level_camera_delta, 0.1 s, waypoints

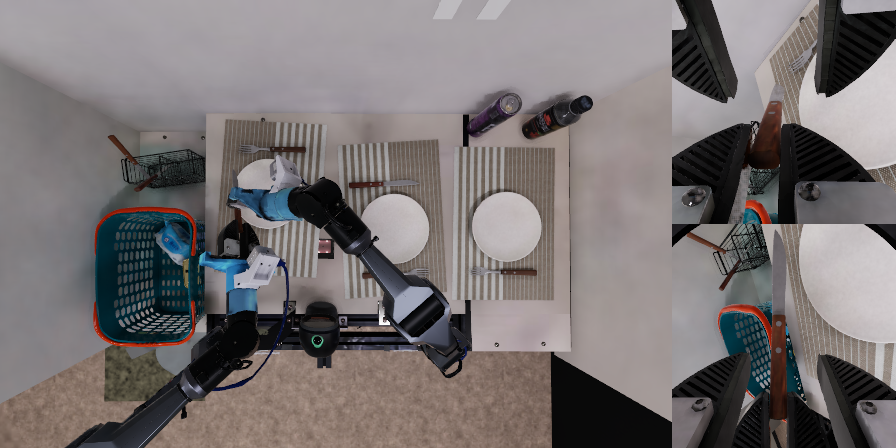R -198 592 46, -72 69 1, 67 70 -24, 55. L -218 588 2, -19 48 86, 62 74 -27, 17. Camera 761, 1 100 2, 100 -1 0

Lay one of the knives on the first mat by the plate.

R498495499501500501501 L500500500501500501483
